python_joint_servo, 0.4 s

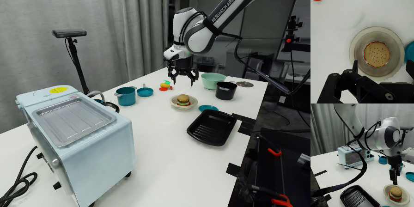R joints -37 20 20 -117 -30 140 -97, 583 -224 133, 6 -26 -96, -98 -19 -1, 88. Camera 289 507 431, 48 -74 -46, -85 -53 -3
arm.servo_j([-0.649, 0.343, 0.355, -2.045, -0.528, 2.444, -1.696])
arm.gripper.move(0.088)

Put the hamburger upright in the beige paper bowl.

arm.servo_j([-0.680, 0.332, 0.385, -2.051, -0.501, 2.429, -1.736])
